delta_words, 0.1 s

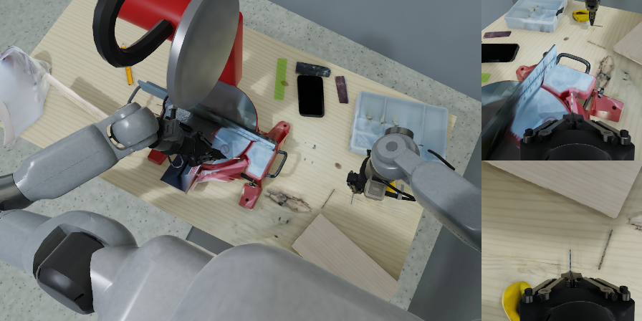R 336 981 194, 5 100 -6, -95 7 30, 3. L -47 897 274, 67 74 0, -1 1 -100, 2. Camera 1022, 0 96 28, 100 0 0

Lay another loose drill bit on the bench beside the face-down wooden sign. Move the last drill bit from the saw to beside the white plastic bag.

R right 29 down 1 near 43 tipaway 1 cw 7 tipleft 2 close 3 L right 0 close 2
